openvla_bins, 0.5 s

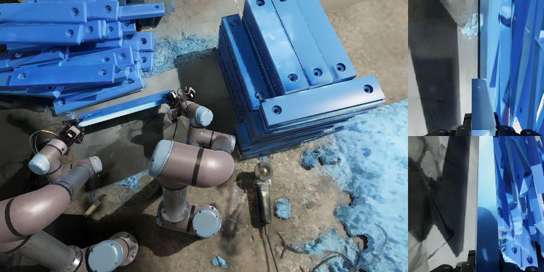R -192 -190 1258, -64 -36 68, -19 -79 -59, 26. L -608 -65 1218, 19 -61 77, -19 -79 -58, 26. Camera 1265, 0 -29 -96

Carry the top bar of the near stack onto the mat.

125 132 141 128 128 128 1 125 132 141 128 128 128 0
